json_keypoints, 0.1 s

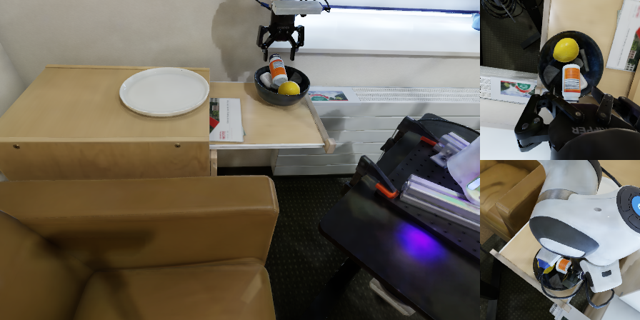R 617 -70 107, -16 10 -98, 55 84 -1, 84. Camera 104 627 501, 48 -51 -71, -69 -72 6
{"arm": {"points": [636.5, -81.9, 224.6, 588.9, -113.4, 107.1, 645.6, -26.7, 106.5]}}

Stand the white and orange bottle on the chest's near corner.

{"arm": {"points": [633.9, -81.8, 204.8, 589.6, -114.0, 86.2, 645.7, -27.0, 86.8]}}
